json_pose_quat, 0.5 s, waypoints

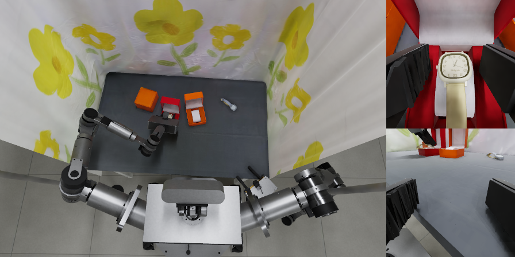R 135 -263 22, 75 64 -14, 65 -76 0, 72. L 431 147 64, 66 -11 -75, -16 -99 0, 49. Camera -27 -3 1301, 30 1 -95, 3 -100 0
{"right": {"position": [0.135, -0.263, 0.022], "rotation": [0.227, -0.709, -0.259, -0.615], "gripper": 0.072}, "left": {"position": [0.431, 0.147, 0.064], "rotation": [0.028, 0.932, -0.076, 0.354], "gripper": 0.049}}

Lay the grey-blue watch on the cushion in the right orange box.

{"left": {"position": [0.417, 0.137, 0.110], "rotation": [0.030, 0.931, -0.077, 0.356], "gripper": 0.072}}
